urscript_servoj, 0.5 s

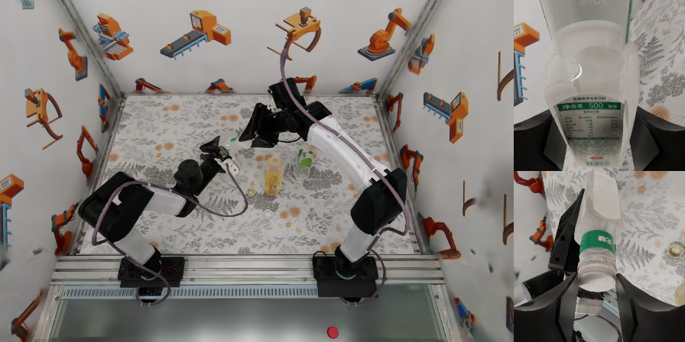R joints 33 98 95 -45 -21 49, 326 0 255, 34 64 -69, 1 -73 -68, 39. L joints -35 94 26 69 0 50, 371 85 160, 83 -56 2, -36 -56 -74, 55. Camera -168 -19 944, 49 -1 -87, -1 -100 1
servoj([0.5772, 1.7019, 1.6653, -0.7836, -0.3634, 0.8546]) # right
rq_move(152) # right
servoj([-0.6107, 1.6416, 0.4538, 1.2048, -0.0026, 0.8795]) # left
rq_move(109) # left

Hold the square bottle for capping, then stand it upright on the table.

servoj([0.5761, 1.7056, 1.6615, -0.7773, -0.3608, 0.8546]) # right
rq_move(80) # right
servoj([-0.6097, 1.6345, 0.4607, 1.2086, -0.0139, 0.8944]) # left
rq_move(119) # left
